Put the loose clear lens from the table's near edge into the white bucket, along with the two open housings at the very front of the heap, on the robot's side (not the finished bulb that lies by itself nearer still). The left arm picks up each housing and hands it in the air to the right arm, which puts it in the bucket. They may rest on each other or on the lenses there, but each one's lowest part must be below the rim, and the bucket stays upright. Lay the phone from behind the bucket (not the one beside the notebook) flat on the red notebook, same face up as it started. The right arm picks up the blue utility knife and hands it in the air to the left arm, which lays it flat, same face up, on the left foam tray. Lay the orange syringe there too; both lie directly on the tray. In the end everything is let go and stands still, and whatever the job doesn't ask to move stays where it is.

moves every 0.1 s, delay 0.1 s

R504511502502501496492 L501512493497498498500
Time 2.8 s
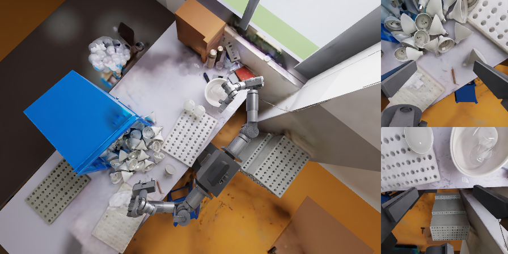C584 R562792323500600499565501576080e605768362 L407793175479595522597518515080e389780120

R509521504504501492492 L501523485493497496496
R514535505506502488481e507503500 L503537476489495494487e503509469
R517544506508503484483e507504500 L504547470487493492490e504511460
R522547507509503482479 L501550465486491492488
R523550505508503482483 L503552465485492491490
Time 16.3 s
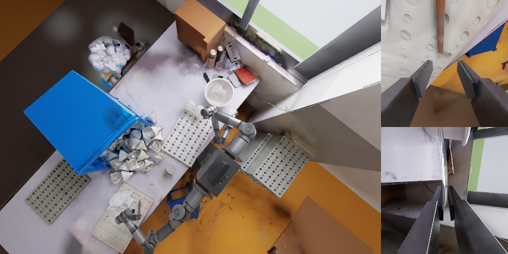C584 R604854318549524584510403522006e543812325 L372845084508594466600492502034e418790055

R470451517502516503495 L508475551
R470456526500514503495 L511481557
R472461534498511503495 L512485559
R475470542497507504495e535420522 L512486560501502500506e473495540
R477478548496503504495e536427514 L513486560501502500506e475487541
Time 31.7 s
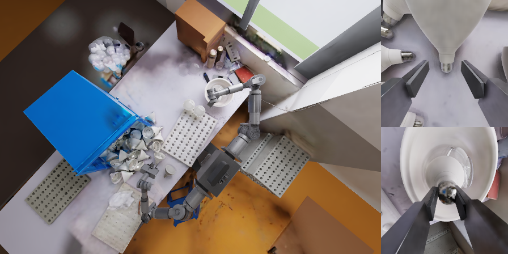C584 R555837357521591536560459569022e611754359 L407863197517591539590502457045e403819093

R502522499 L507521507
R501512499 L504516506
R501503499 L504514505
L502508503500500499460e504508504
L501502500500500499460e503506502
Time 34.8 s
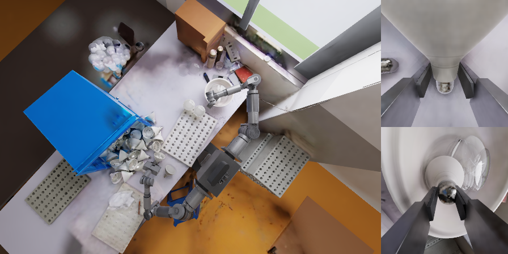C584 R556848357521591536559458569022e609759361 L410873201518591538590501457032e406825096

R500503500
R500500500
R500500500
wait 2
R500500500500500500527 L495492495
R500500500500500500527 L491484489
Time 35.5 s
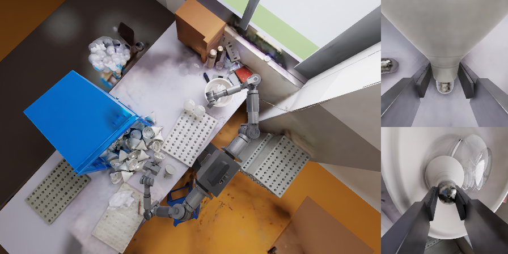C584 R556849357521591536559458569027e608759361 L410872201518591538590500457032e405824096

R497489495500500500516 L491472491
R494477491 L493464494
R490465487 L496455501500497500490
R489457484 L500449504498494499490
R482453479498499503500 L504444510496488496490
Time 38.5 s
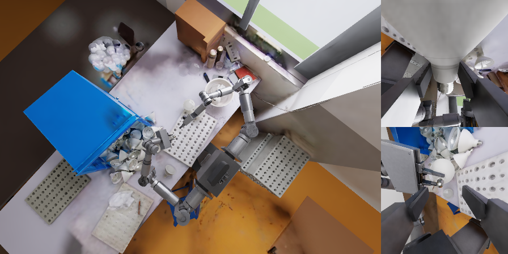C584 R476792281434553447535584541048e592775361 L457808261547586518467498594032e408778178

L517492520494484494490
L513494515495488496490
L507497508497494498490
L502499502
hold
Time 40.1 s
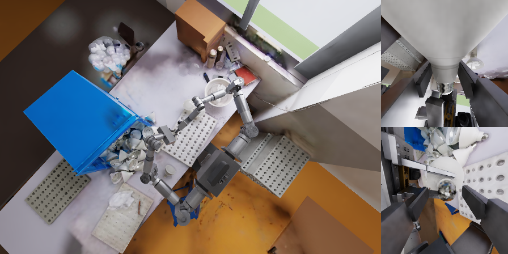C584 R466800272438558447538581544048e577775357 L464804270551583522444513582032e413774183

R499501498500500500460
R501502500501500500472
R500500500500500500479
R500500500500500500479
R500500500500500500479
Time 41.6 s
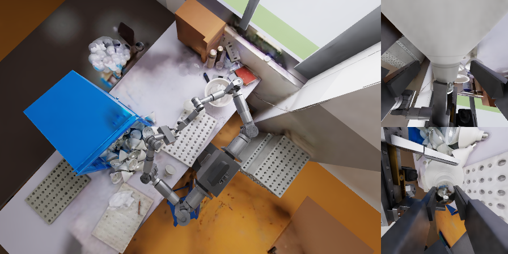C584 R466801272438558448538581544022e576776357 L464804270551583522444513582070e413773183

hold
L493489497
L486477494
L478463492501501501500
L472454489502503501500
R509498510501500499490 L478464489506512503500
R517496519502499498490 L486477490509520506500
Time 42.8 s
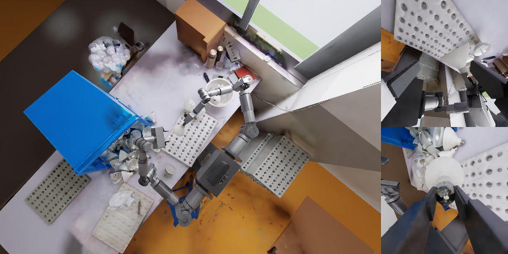C584 R484798289445568451545573551022e593771361 L452786261548587515490488599070e415760183

R543496543506500493490 L499502495509523507500e501495499
R544499543507500493490e533497502 L499502495510523507500e500495498
R543499542507500493490e532498501 L498502494509522507500
R544500540506500493490 L498502494509522506500
R544500541506500493490 L499502494510523506500
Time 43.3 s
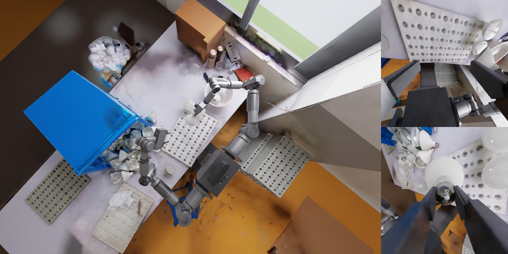C584 R508798311457581459553559561022e610767362 L451787258542590511536472589070e415759184

R544500541506500493490 L499502494509523507500
R543500541506500493490 L498503494509523507500
R542501543506501493490 L499502495510523506500
R540502544506501494490 L499502495509522506500
R538504545506500494490 L498503494509522507500
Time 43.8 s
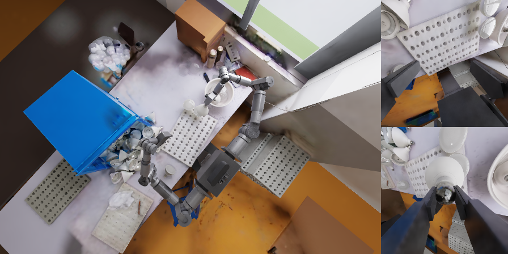C584 R532799333470590469559543568022e625765360 L451788255535593511575465557070e414760183

R537505546505500494490 L499502494510523507500
R536506547504500495490 L499502494509523506495
R534507548504501495490 L498503494509523506495e493501492
R533507549504501495490 L498503494510523506500e492502491
R533507548504500495490 L497502494509522507500
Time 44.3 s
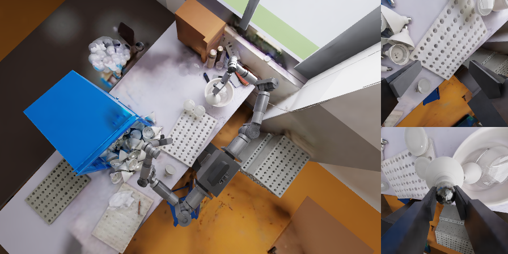C584 R551802358480595478562530573022e633765358 L450789252528595514595470511067e412762180

R533508548504501495490 L498502494509522507500
R533508548504501495490e504505500 L498502494510523506500
R532509547504500495490e502505500 L498503494510523506494
R531511546503500496490 L498503494509522507494
R524523534502501497490 L499502495509522507500
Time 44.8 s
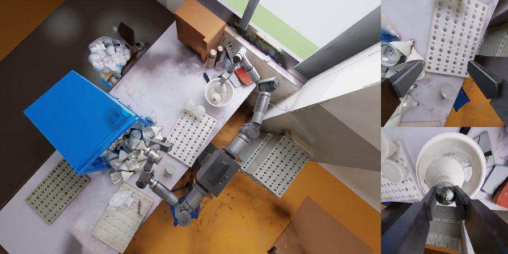C584 R569807385490599486563517576022e636767358 L449790249523595520592485463063e408766177

R516534522502501498490 L499502495509522506500
R510539511 L499502495507517504500
R505539502 L499502496505512503500
R503532499 L499501498503506502500
R503525499
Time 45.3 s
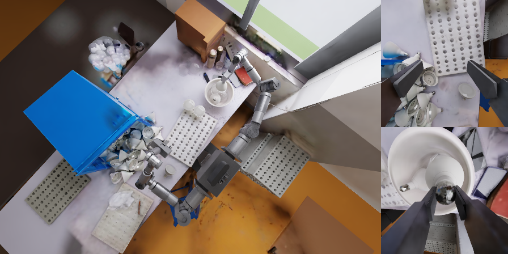C584 R575824393492599489564514575022e641771357 L449791247522594526576500435062e406770174

R502514499
R502504499
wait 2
R500501500
R500502500
R500503500
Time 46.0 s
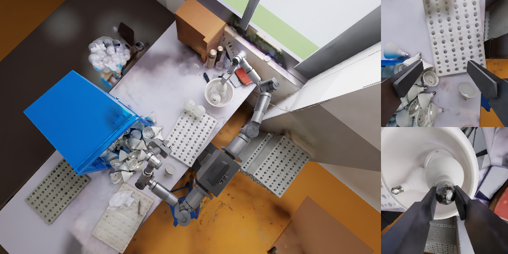C584 R576829393493599488564513575022e642772356 L448791247522594526576501435062e405770174

R500503500
R500502500
R500502500
R501502500
R501502500
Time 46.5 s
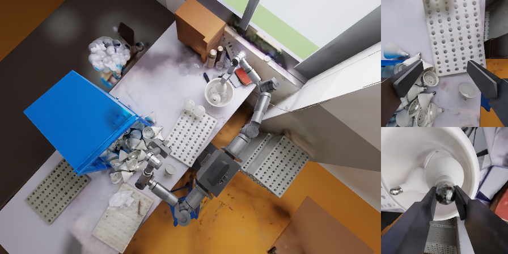C584 R576830393493599488564513575022e642772356 L448791247522594526576501435062e405770174

R500503500
R500503500
R500503500
R500502500
R500502500
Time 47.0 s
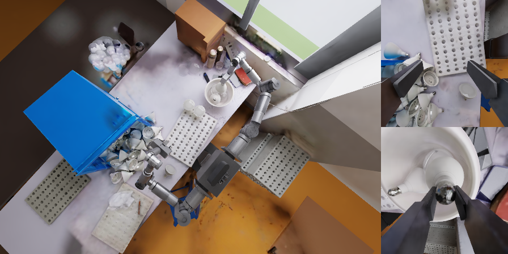C584 R576831393493599488565513575022e642773356 L448791247522594526576501435062e405770174

R500503500
R500503500
R500502500
R501502499
R501502499
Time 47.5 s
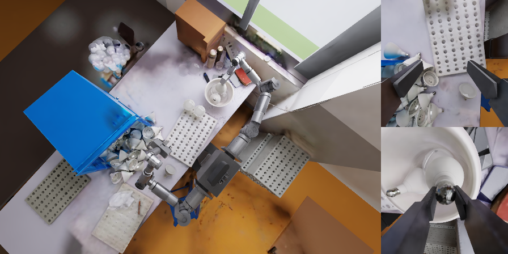C584 R576832393493599488565513575022e642773356 L448791247522594526576501435062e405770174

R500503500
R500503500
R500503500
R500502500
R500502500
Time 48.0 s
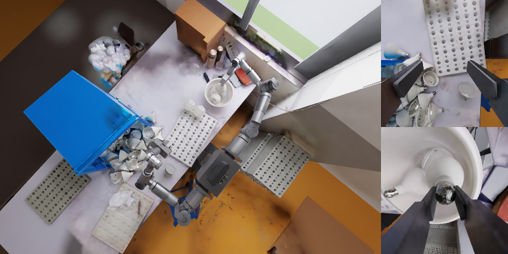C584 R576834393493599489565513575022e643773356 L448791247522594526576501435062e405770174

R500502500
R500503500
R500503500
R500500500
R500500500
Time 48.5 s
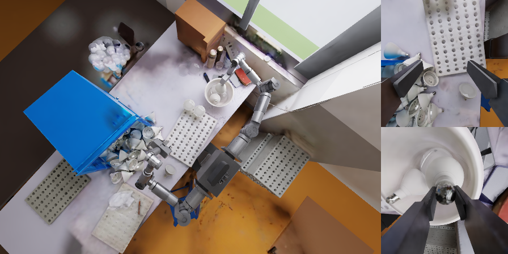C584 R575835393493599489565514575022e643774356 L448791247522594526576501435062e405770174

hold
hold
R500500500500500500527
R500500500500500500527
R500500500500500500516
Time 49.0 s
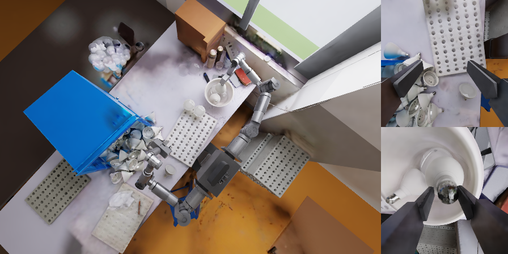C584 R575835393493599489565514575040e643773356 L448791247522594526576501435062e405770174

hold
hold
hold
R501489501
R502478503
R492471510501503500500
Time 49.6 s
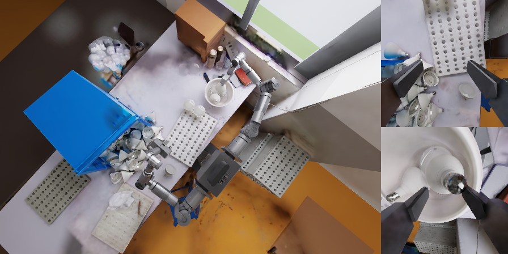C584 R577832393494599488565513575048e641773356 L448791247522594526576501435062e405770174

R484469514502505500500
R467481521503509499500
R455493528504514497500
R450503528503514497500
R449509527503513497500
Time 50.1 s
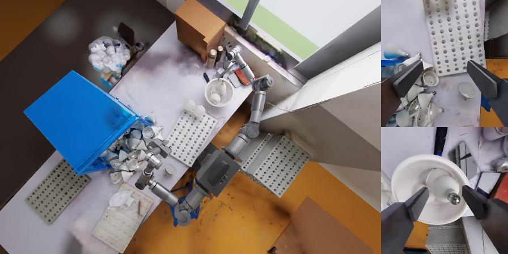C584 R563824405496600494578507562048e625770360 L448791247522594526576501435062e405770174

R456523522503511497500
R462536517502509498500
R473544512501507498500
R478546508501506498500
R485538506501505498500
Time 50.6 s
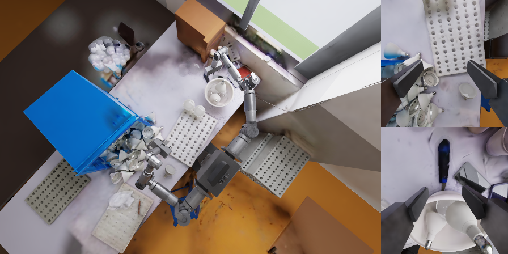C584 R545839416499600500589501546048e602773362 L448791247522594526576501435062e405770174

R488529504500503499500
R494515502
R498505499
hold
hold
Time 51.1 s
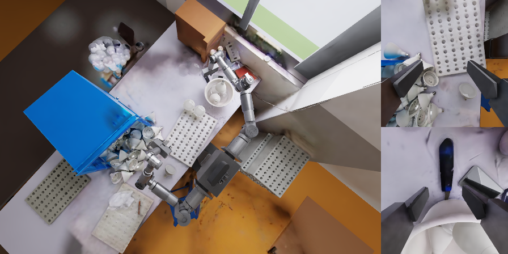C584 R541849418500600501591499543048e596778362 L448791247522594526576501435062e405770174

R501510500
R503520500501500501500
R505530499502500501500
R508536499502501500500
R507535499
R504531499
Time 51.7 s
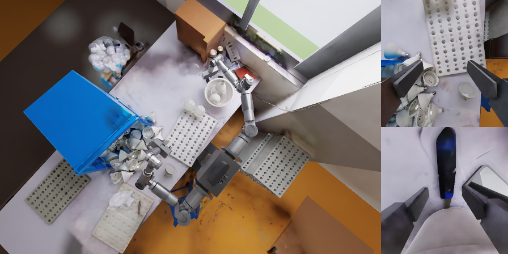C584 R542862418499600504591500542048e601784362 L448791247522594526576501435062e405770174

R502527498
R501524498
R501520499
R501517499
R500509499500500500460
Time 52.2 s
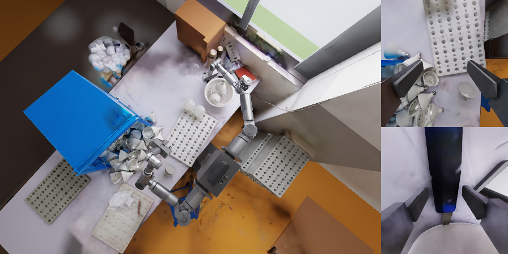C584 R543874418499600504591499542048e601789361 L448791247522594526576501435062e405770174

R500503499500500500460
R500500500500500500464
R500500500500500500464
R500500500500500500464
hold
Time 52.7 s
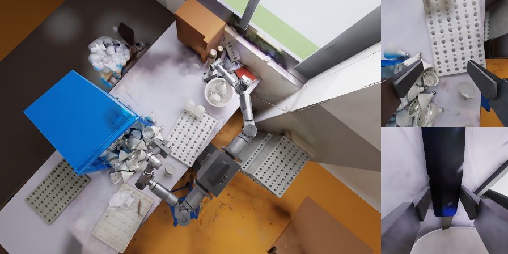C584 R543876418499600504591499542037e599790361 L448791247522594526576501435062e405770174

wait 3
R495499510
R491498520
R483490519502500502490
R478483516503499502490
R475473503503495502490
R469465489502492502490e498487501
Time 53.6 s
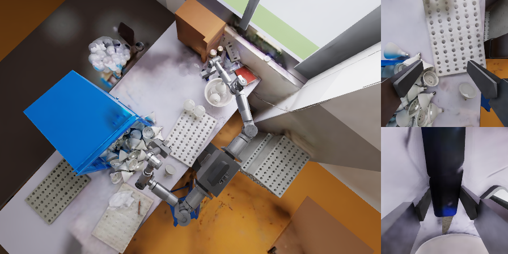C584 R537871426498600506590499544037e588786360 L448791247522594526576501435062e405770174

R471463486503490501490
R471463484502490502490
R473461477503490503490
R475460470504492503490
R479460464504492503490
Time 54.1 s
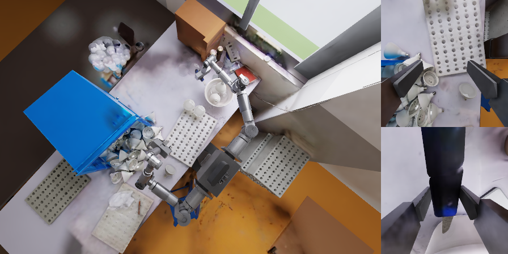C584 R521852415493599510581500558037e589780360 L448791247522594526576501435062e405770174

R482461462504492503490
R482461461504491503490
R481461461504492503490
R481464458504490503490
R481467454503486503490
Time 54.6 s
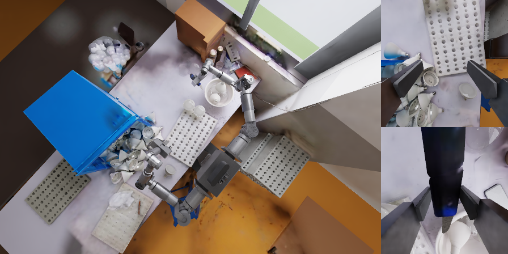C584 R510832394486598515571500570037e595774361 L448791247522594526576501435062e405770174

R483476450502481503490
R484484447502478503490
R486490447501476502490
R487493447500475501490
R487494447500475501490
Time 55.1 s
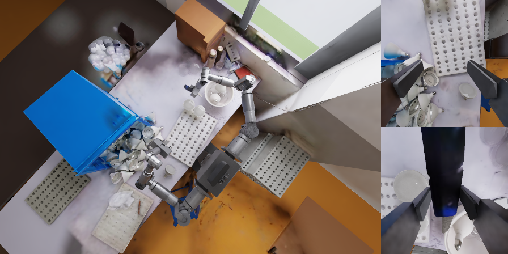C584 R503823369477597510544501590037e596771361 L448791247522594526576501435062e405770174

R486495446501475501490
R487495446500475501490
R487495445500474501490
R487495446500475501490 L505503506499500500500
R486495445500475501490 L510505511498500501500
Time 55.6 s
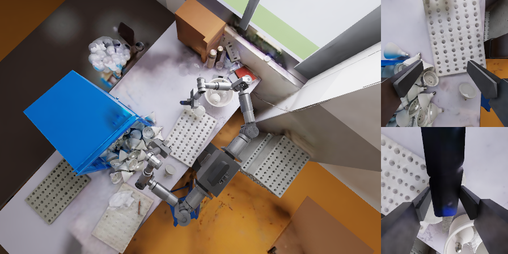C584 R495819337473596497492501600037e587771359 L449791247522594526576501435062e406770175

R486495445500474501490 L514506515
R487495444500474501490 L516507517498500502500
R485496443500476501490 L515507515497500502500
R483496442500477501490 L515506514
R479496443500480501490 L508503508
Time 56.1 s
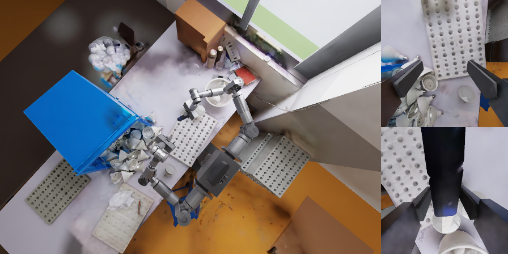C584 R488817311475596485450500587037e573771355 L455794254520595523576500435062e411769181

R476496443500484501490e453503473 L503500501
R474497445500487500490e453502470 L501500500
R473498446499489500490
R479498457500492500490 Le499494497
R484498467500494500490 Le499493497
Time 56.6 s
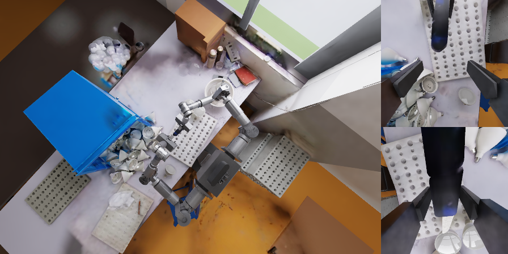C584 R475816282480595478428500569037e550772342 L457795256520596522576500435062e413768183

R492498482500497500490 L498499499
R498499494
R500500500
hold
hold
hold
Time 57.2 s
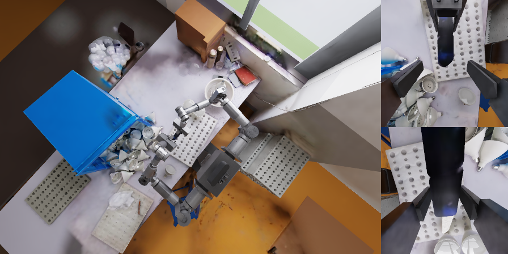C584 R471815273481595477424500565037e544771336 L457795256520596522576500435062e412768182

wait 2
L502512502
L503525503500500501500
L504529503
L504528503
L504524503
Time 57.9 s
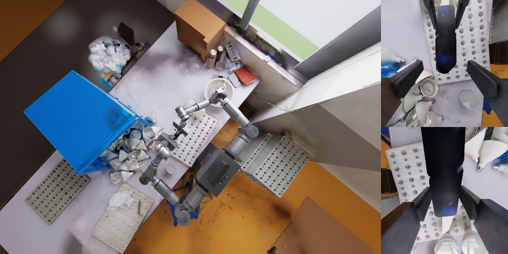C584 R471815273481595477424500565037e544771336 L458802258518596523576501435062e412772182

L503520503
L502511502499499500460
L501503500499500500460
L500500500500500500460
L500500500500500500464
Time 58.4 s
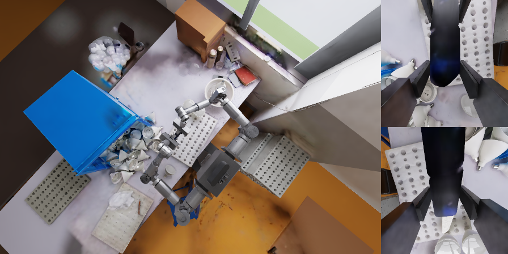C584 R471815274480595478425500566037e544771336 L459810259518596522576500435037e412777183

L500500500500500500464
L500500500500500500464
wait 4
R499500500500500500524
R500500500500500500524
R500500500500500500516
hold
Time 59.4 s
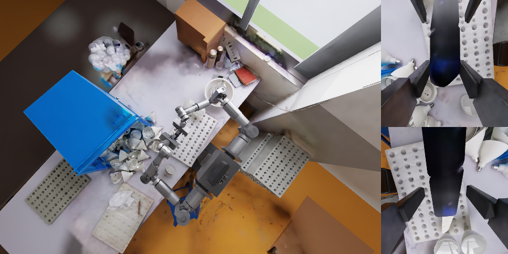C584 R471815274481595477424500565061e544770336 L459810259518596522576500435037e412777183

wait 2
R506490507
R511480513
R516476529500506499500
R521476542501511498500
R521488553501517498500 L492503490
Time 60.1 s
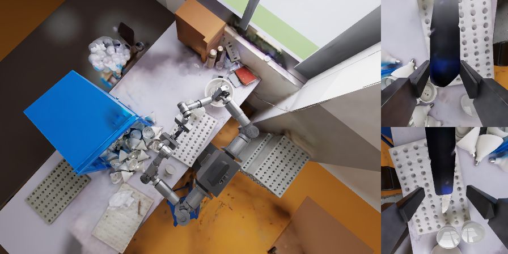C584 R476809280481596478426501568061e548767339 L459810259518596522576500435037e412777183

R519501557501521497500 L483505480
R520506560501523496500 L472508468
R520506559501523496500 L465510460
R521506559501523496500 L461510455501498499490
R521506559501523496500 L460510453501497499490
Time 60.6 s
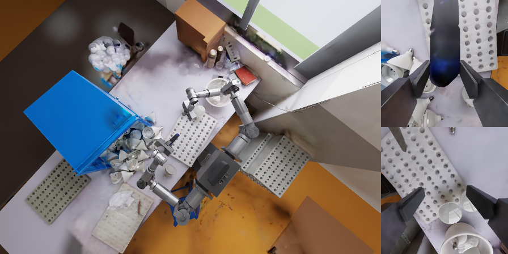C584 R488808311481597488461504592061e567765351 L447813244518596522576501435037e403783169

R521506559502523496500 L460510452502496499490
R521507559502523496500 L462509452502496498490
R521507558501523496500 L462508450502495498490
R521507558500523496500 L462507450503494498490
R523508556500523496500 L462508450503494498490
